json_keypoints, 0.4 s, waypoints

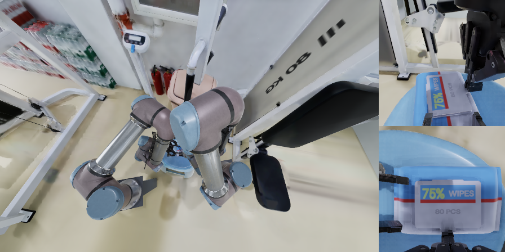R 174 -84 59, -1 0 -100, -15 -99 0, 0. L 231 -27 57, -23 -79 -56, -96 28 -1, 50. Camera 59 -10 960, 38 -15 -91, -18 -98 8
{"right": {"points": [174.9, -83.5, 178.9, 175.7, -73.6, 58.9, 172.7, -93.5, 58.9]}, "left": {"points": [258.7, 68.2, 125.1, 197.7, -17.1, 57.1, 264.8, -36.9, 57.8]}}

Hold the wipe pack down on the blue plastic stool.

{"right": {"points": [180.0, -84.5, 190.9, 180.9, -74.6, 70.9, 177.9, -94.4, 70.9]}, "left": {"points": [258.9, 68.0, 125.1, 197.8, -17.3, 57.2, 265.3, -37.2, 57.8]}}
